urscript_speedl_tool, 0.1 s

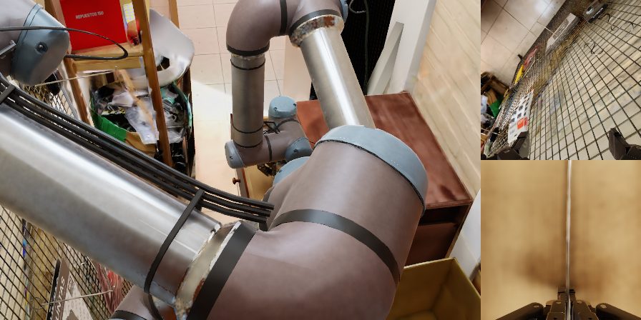R 112 1199 1139, -1 100 8, -99 0 -12, 5. L -412 470 605, -36 88 32, -66 0 -75, 88. Camera 1075, 0 70 71, 100 0 0

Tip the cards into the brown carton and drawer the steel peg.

speedl(in_tool([-0.001, -0.001, -0.005, 0.00, 0.00, 0.00]), a=5) # right
rq_move(255) # right
speedl(in_tool([0.000, 0.000, 0.000, 0.00, 0.00, 0.00]), a=5) # left
rq_move(0) # left
